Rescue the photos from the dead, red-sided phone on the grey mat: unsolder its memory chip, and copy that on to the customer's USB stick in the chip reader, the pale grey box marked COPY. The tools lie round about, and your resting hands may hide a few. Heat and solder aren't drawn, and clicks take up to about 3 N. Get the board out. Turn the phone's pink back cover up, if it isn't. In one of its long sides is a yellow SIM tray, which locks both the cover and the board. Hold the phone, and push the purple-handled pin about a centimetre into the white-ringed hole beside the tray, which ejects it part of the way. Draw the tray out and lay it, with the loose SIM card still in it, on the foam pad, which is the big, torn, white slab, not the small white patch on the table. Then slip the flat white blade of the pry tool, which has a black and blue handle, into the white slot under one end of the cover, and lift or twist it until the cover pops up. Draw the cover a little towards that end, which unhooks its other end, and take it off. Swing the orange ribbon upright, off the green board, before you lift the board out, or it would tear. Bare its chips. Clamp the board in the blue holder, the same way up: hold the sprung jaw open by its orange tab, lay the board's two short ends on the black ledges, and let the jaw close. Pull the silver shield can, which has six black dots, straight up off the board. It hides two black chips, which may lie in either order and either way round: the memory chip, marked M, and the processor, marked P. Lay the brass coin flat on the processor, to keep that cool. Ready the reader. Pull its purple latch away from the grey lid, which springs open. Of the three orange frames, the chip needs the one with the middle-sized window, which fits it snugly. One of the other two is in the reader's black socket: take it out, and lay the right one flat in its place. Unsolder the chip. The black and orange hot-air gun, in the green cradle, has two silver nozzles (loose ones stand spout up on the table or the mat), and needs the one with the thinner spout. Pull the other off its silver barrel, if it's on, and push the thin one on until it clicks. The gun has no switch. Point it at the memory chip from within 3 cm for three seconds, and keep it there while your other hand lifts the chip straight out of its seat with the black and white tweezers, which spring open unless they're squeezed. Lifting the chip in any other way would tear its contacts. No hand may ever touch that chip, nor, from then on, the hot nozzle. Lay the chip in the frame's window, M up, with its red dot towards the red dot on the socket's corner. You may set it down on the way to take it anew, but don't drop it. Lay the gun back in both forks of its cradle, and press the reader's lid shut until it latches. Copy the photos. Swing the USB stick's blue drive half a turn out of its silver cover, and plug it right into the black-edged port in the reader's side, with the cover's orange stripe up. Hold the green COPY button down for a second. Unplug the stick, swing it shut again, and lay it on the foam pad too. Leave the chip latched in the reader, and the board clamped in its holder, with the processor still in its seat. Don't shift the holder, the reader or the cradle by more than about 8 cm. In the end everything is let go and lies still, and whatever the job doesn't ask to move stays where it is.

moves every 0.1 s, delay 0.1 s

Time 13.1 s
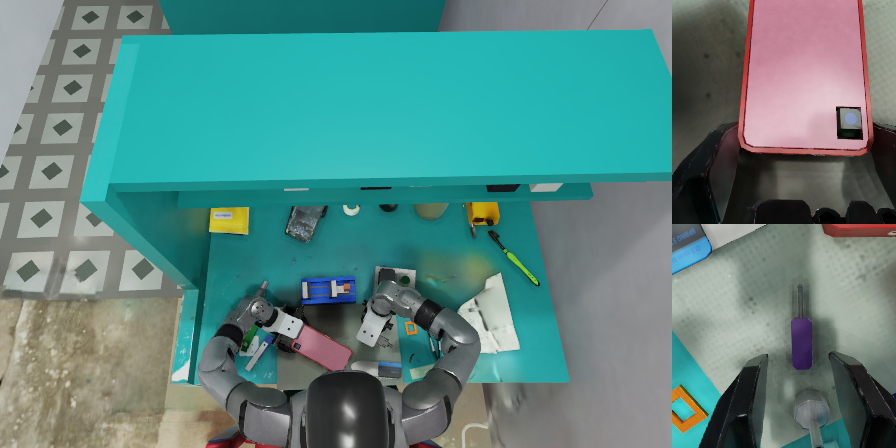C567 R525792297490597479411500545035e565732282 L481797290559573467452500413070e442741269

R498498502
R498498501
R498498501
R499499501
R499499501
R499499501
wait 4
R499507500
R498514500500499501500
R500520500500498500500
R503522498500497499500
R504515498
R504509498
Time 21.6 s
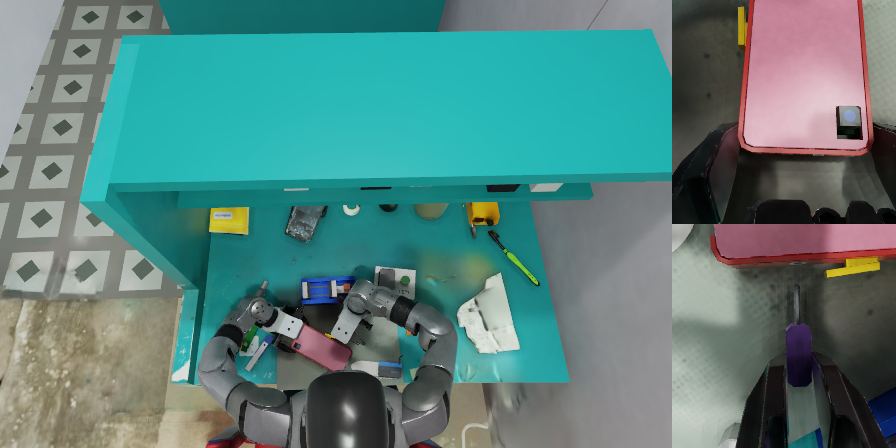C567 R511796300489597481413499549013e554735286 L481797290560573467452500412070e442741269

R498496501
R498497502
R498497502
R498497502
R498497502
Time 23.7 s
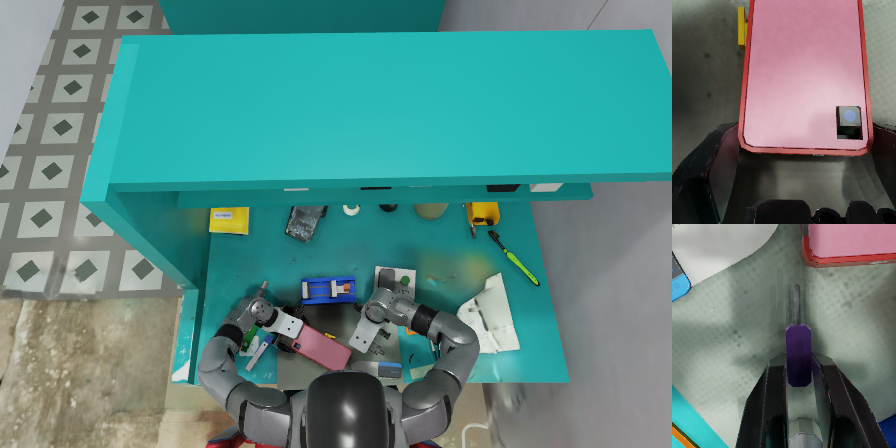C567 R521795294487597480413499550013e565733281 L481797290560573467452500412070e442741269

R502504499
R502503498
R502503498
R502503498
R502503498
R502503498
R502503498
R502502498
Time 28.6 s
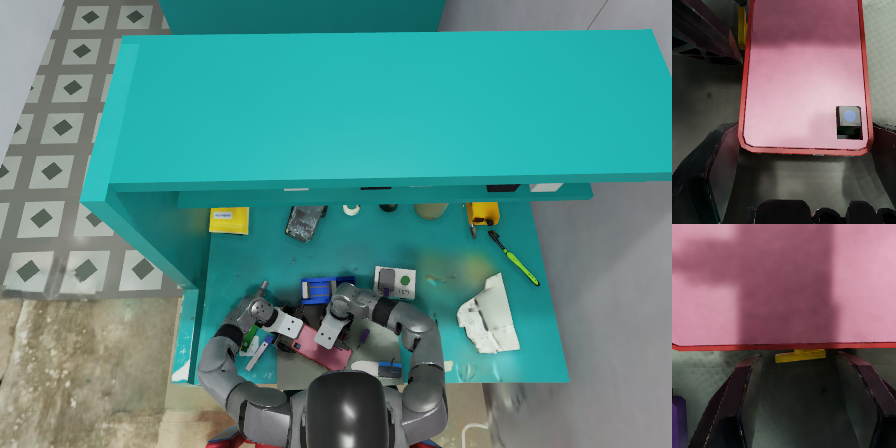C567 R499798293483594470411499547042e545736287 L481797290560573467452500412070e442741269

R499500499500500500477
R499500499500500500487
R499500499500500500492
R499500499500500500492
R499500499500500500492
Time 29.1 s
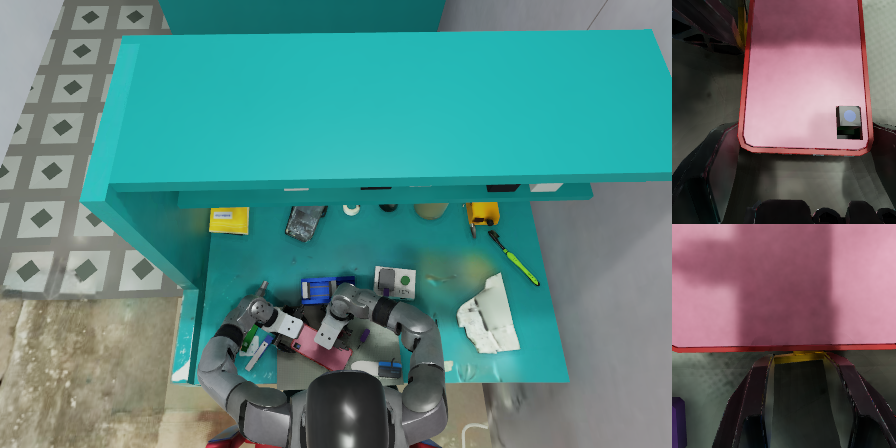C567 R499798293483594470411499547027e545736287 L481797290560573467452500412070e442741269

hold
hold
R502500504
R505500509
R508499514
R511499518
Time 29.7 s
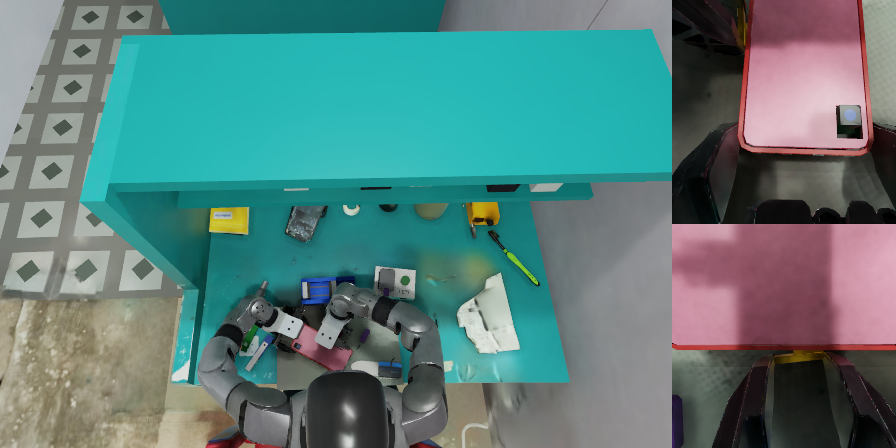C567 R499798293482593469410498544027e544736287 L481797291560573468452500412070e442741269

R512499520
R513499521501503498490 L499500497
R514491521502504497490 L498501495
R516483521503505497490 L498501494498503500490
R525477516502515497490 L497502491497503501490
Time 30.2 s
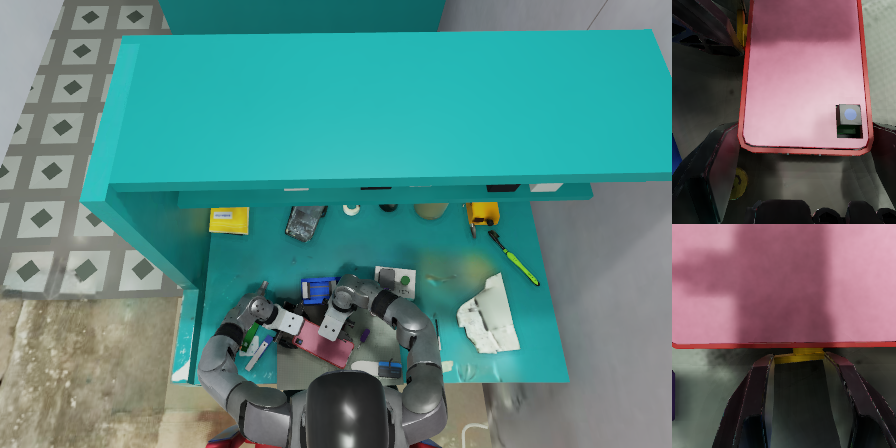C567 R500797297481592467409497542027e544735288 L483796294563573472455504411070e442741270

R531474513502526498490 L493505489496503503490
R539475510501536498490 L488509488495503506490
R544477509501541497490 L482513487494502509490
R539479501500541500490 L487509495497498506490
R530480497501539503490 L500501502
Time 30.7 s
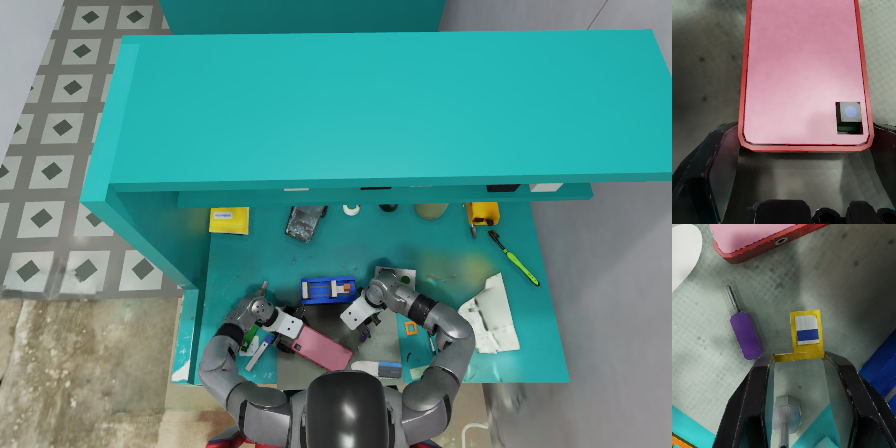C567 R518789302475594479438501578027e564731283 L481797290559573465450499414070e442741270

R535484500501541503490 L500501502
R538486502501541503490 L500501502
R543491503501541503490e524495461
R546494505502541502490e519496461
R550496508503541502490
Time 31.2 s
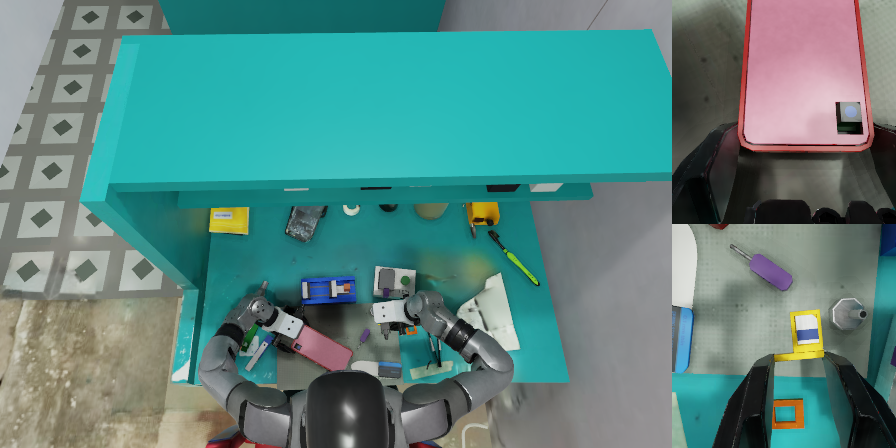C567 R537786300466594497496502600027e579727268 L481797290559573465450500414070e442741270

R553495510504541501490
R553497509503542502490
R555498509503542501490
R556498508502542501490
R557499507502543500490
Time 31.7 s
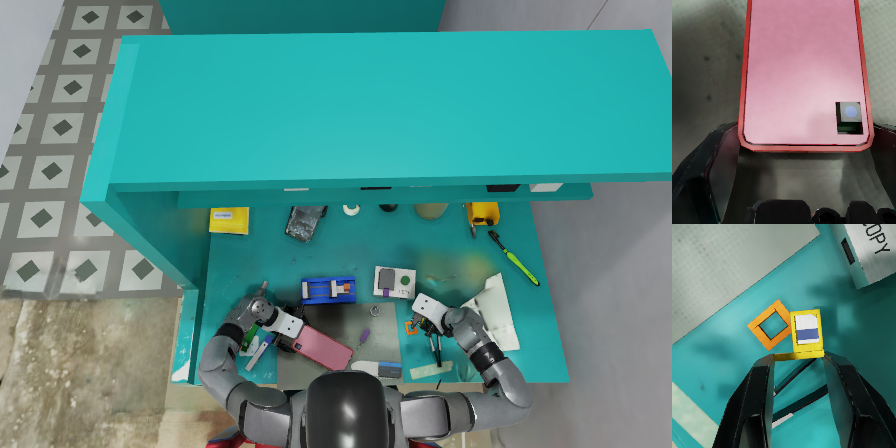C567 R561788302471594519556500583027e584725254 L481797290559573466451500413070e442741270

R557500505502543500490
R556502503502543501490
R553502502502541501490e495514493
R550503501501538500490e494515498
R543504499500532499490
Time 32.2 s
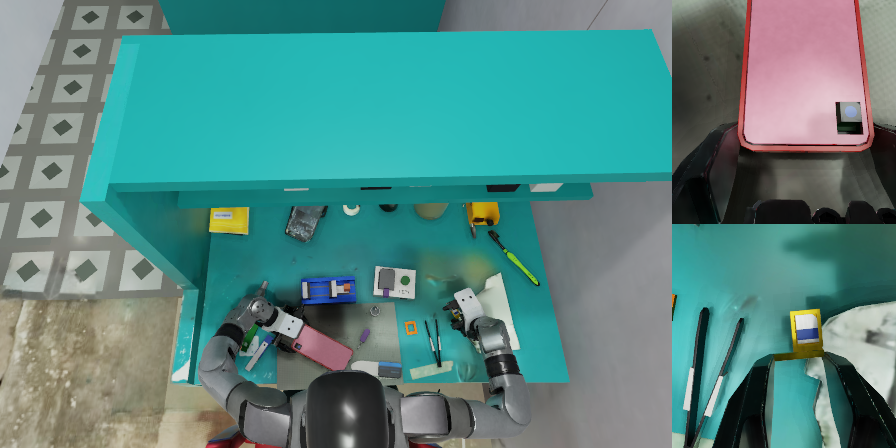C567 R583790305487593533594500535027e584729249 L481797290559573466451500413070e442741270

R539506498500526498490
R524510498500516499490
R514513499500508500490
R508508499500503499490
R507504498
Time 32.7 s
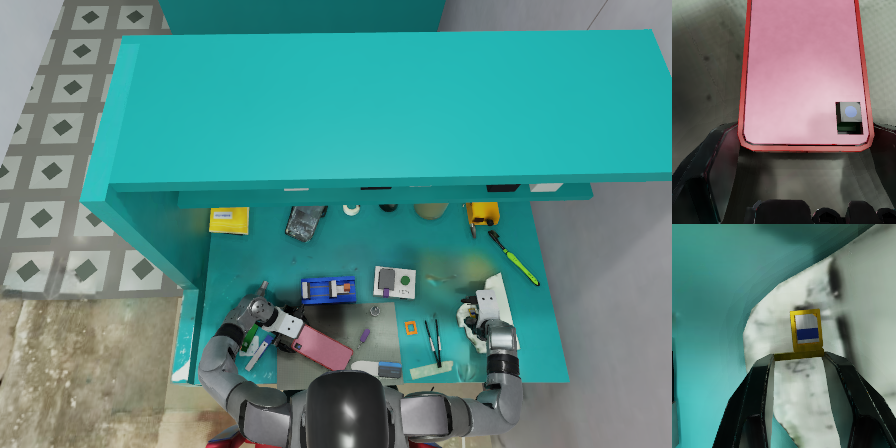C567 R593795305497593536600501507027e582733250 L481797290559573466451500413070e442741270

R504500498
R504499498
R504499499
R503499499
R504499499
R504499499
R504499498
R504499499
R503499499
R504499498
R504499499
R503499499
R504499498
R504499498
R503499498
R503499498
R503499498
R503499499
R504499498
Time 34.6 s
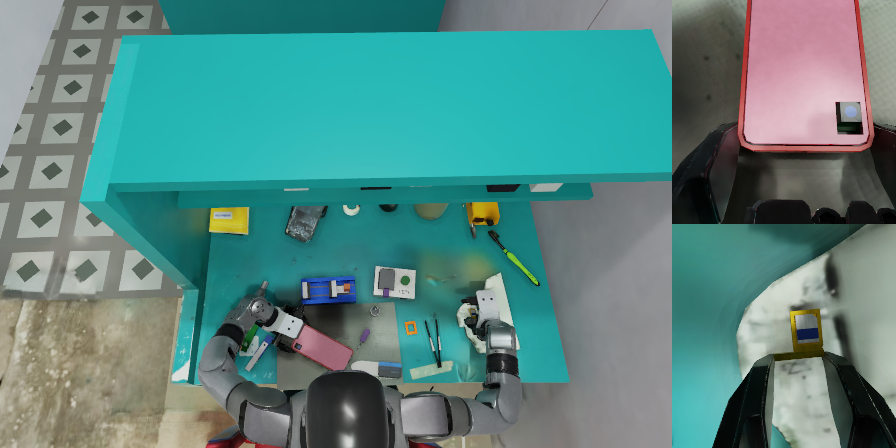C567 R594795305497594535600500507027e581734250 L481797290559573466451500413070e442741270

R503499499
R503499499
R504499499
R503499499
R505501499
R506504498
R505503498
R503501499
R503500499500500499514
R503500499500500499513
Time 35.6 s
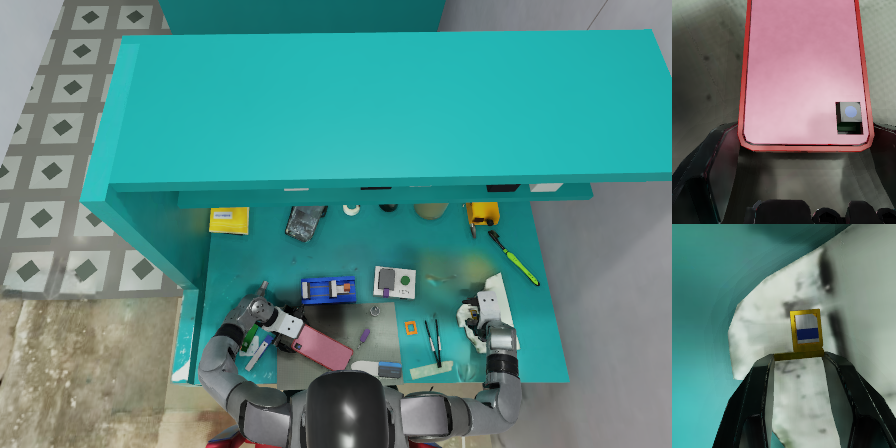C567 R595796305498593535600500506028e581734250 L481797290559573466451500413070e442741270

R502500499500500499508
R502500499
R502500499
R502500499
R502500499
R502500499
R502488498
R501476498500499500500
R479475491503486503506
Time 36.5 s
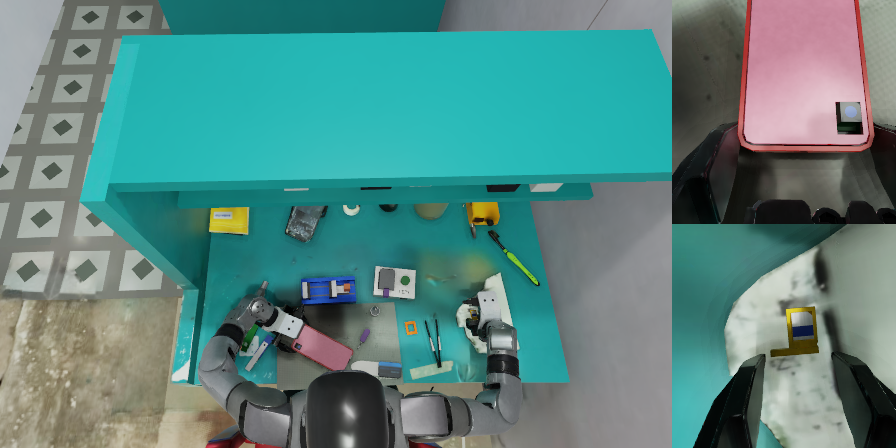C567 R595795304499594535600499507038e582733249 L481797290559573466451500413070e442741270

R457481485507474507506
R440488481510463509509
R435488484513459510506
R435490483514458509508
R436492480513458508506
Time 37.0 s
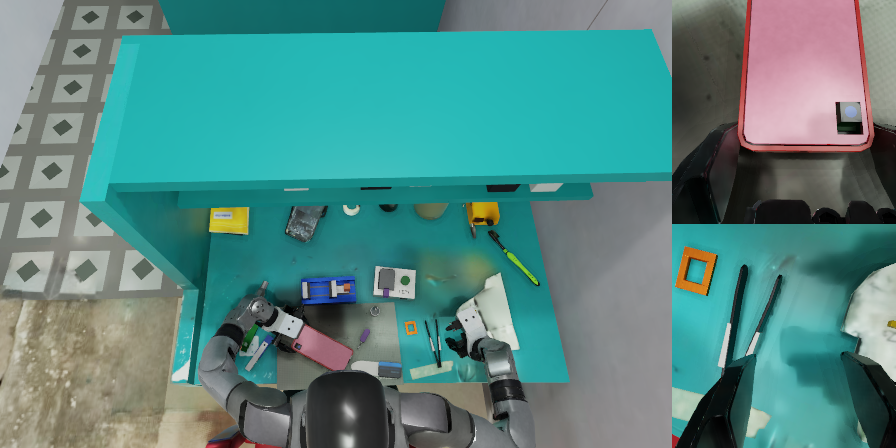C567 R576790293473589536588507548050e584727237 L481797290559573466451500413070e442741270

R435495476512457509506
R434496473511457509500e494506489
R436498471510458509500e494510493
R438498469510459508500
R447502470508464507500
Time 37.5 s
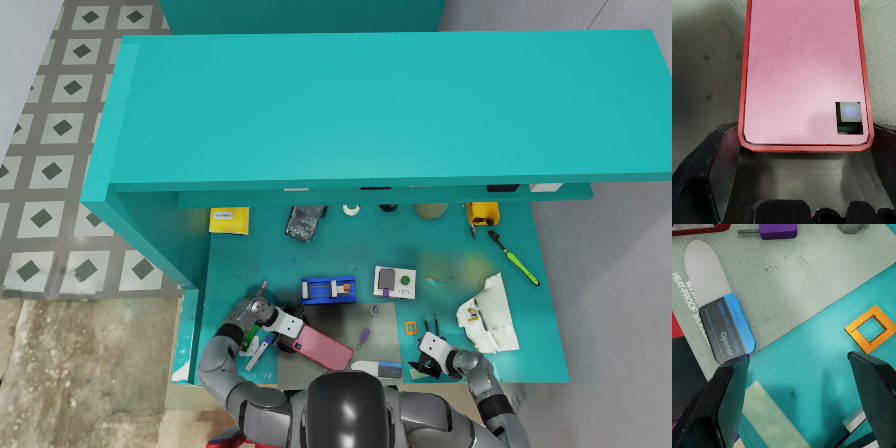C567 R548787282441577524542504591057e582728231 L481797290559573466451500413070e442741270

R453504473506470507500
R470510481503481504500
R485516487500490502500
R495513491498496501500
R498507493
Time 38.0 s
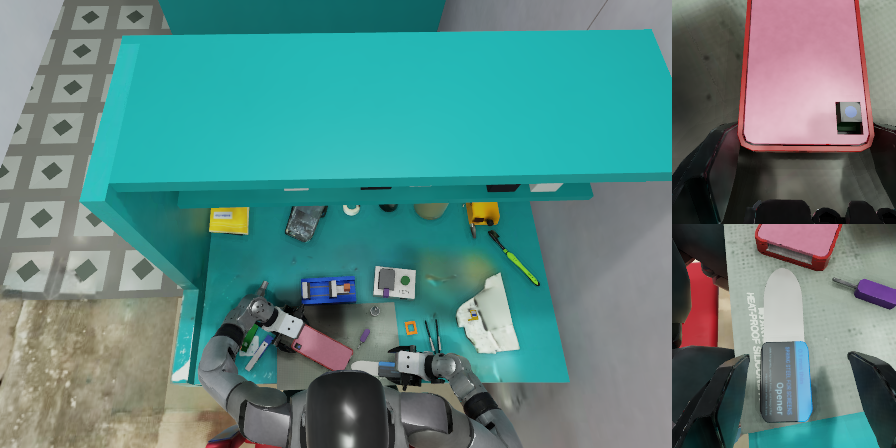C567 R534790275431572509510497599057e580733233 L481797290559573466451500413070e442741270

R498502494
R498501495
R498501495
R498501496
R498501496
R497500495
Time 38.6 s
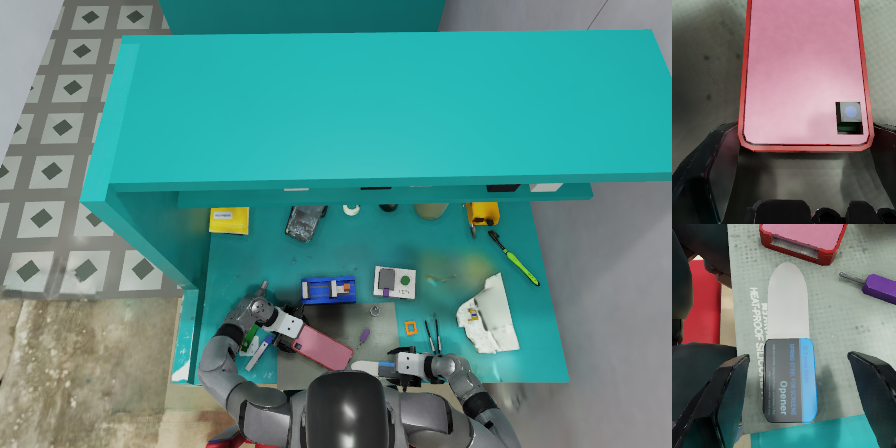C567 R534791275431572508509498600057e580734233 L481797290559573466451500413070e442741270

R497500495
R497500495
R498500496
R498501496
R498500497
R498500496
R499501496
R499500497
R499500497
R499500497
R499500497
R499500497
R499500497
R499500497
R499500497
R499500498
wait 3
R499505499
R500510498500500499500
R501515498
